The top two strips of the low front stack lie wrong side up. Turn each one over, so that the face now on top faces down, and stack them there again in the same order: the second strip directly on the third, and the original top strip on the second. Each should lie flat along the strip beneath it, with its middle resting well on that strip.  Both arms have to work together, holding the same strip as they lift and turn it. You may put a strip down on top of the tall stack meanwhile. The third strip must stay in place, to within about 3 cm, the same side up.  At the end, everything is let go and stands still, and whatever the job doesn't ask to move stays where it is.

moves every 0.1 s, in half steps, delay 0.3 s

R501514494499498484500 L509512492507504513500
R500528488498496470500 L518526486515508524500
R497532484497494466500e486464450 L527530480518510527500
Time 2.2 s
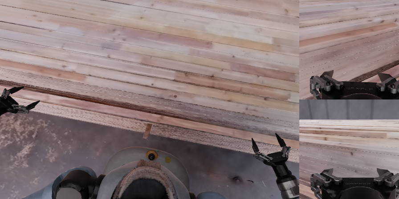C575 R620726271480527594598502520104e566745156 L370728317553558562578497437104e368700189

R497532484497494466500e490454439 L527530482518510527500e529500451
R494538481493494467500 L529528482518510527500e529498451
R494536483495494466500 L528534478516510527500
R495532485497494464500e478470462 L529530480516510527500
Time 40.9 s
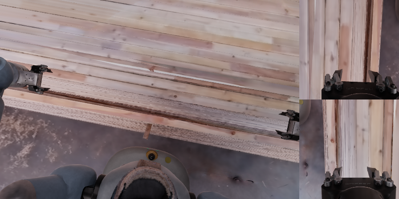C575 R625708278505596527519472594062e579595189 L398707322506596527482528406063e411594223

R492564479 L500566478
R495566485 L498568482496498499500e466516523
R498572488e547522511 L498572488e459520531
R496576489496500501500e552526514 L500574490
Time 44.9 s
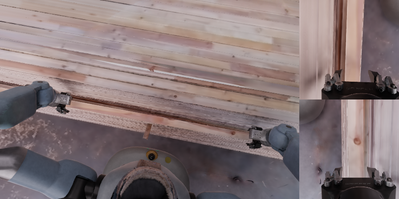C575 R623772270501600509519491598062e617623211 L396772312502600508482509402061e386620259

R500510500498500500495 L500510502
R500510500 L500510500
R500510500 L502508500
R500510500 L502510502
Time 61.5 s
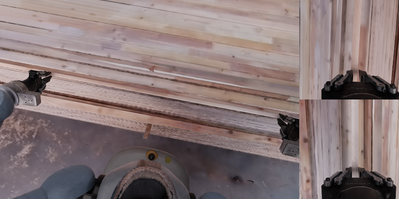C575 R626704286511580558516440579016e600626155 L400703330512580559486560421016e383619198

R504488509469500506490 L502492508467502507490
R504488509469500506490 L500492508467502507490
R504492509469500506490 L500494508467500507490
R505492513471500506490 L500498512469500506490
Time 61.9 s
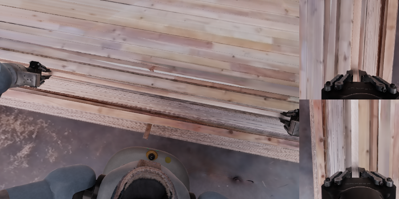C575 R626702286507593536518463591016e605619171 L400701330508592537484538409016e385611214

R504496511469500506490 L500502510467500507490
R504498511466500505490e478460613 L500502510467500507490
R506500511466500505490e469464618 L500502510467500509490
R506500509466500505490 L502504510467500507490
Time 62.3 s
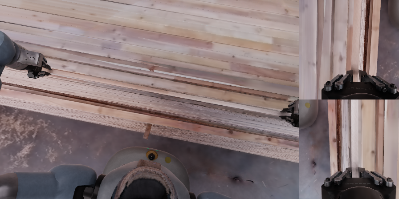C575 R626702287502599513519487597016e606613190 L400701330504599513482514403016e391606233

R506504509471500506490 L502508512469502506490e565498599
R506506511473500506490e468494606 L500510512471500506490e570502594
R502510510475500505490e433480622 L498514509473500507490
R504514507476502503490 L497522507475500505490
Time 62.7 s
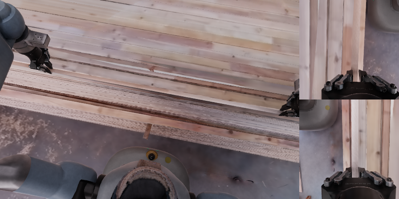C575 R627703288497599488519512597016e601607213 L400702331499599489482489402016e400605252

R506516501484502499490 L498522502485500505490
R502518500494500499490e467500541 L492520500495498507490
R502508498e477496519 L495512493
R503506493 L496512493
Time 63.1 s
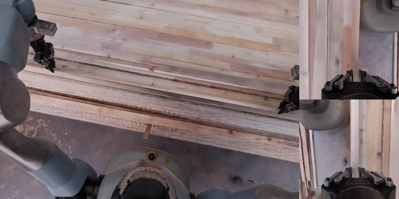C575 R627706290494596472518529594016e590605235 L401705333497596472482472406016e419605270

R503508493 L497512495
R501510494 L497512495
R501504494e480496514 L497508495
R501504494e479496516 L495506495
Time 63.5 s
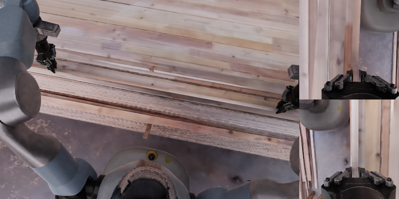C575 R627708290494596471518529594016e586605241 L401708334496596472483471406016e424605273

R503506493 L495508495
R501508494 L497508495e514502507
R501508494 L497506495e514502509
R501506494 L495504497
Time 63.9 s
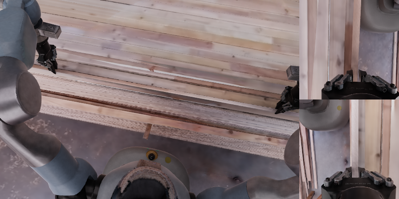C575 R627710290494596471518529594016e584605243 L401710334496596472483471406016e424605273

R501506494e490500510 L495502497
R501504494e489500508 L495500497
R501504494 L495500497
R501504494 L495500497
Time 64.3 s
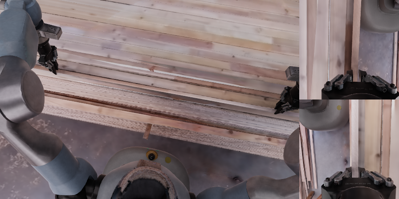C575 R627711290494596471518529594016e584605243 L401711333496596472483471406016e425606274

R501504494 L497500496
R501504494 L497500496
R501504494 L497500496
R501504494 L497500496
R502504502500502500505 L498502502500500500504
R504506507 L500502510
R505508513502500500514 L501504514502500500514
R506510519 L502506520
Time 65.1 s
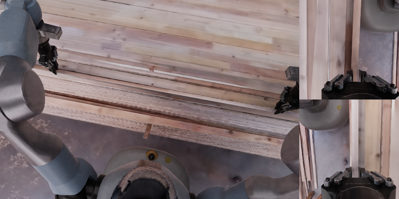C575 R627711290494596471518529594016e583605244 L401711333496596471483471406016e425606274

R504508520504500499509 L506506519506500499509
R503504516 L508508519
R501502506510500498515 L507504507509500496514
R500500498518500496515 L506504499517500494514
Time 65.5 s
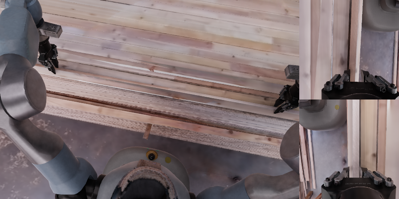C575 R628712293495596473518528594027e583606245 L400712336495596472483472406027e426606275

R497496486518502496525 L504500491519500494525
R497498484516500497518 L508502488517500494518
R497498486522500496512 L509502492523500493512
R496498491528500496500 L509500494529500492500
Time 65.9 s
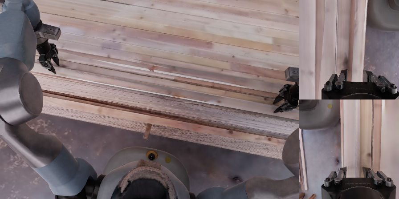C575 R628713295497598482519518597043e582603241 L400712338496598482483481403042e425604271

R493496487528500496500 L508498490529500492500
R493498485528502496500 L510498490529502492500e461480418
R493500487528502496500e503484414 L510500490529502492500e455486417
R493500487528500496500e509490413 L515500493528500488500
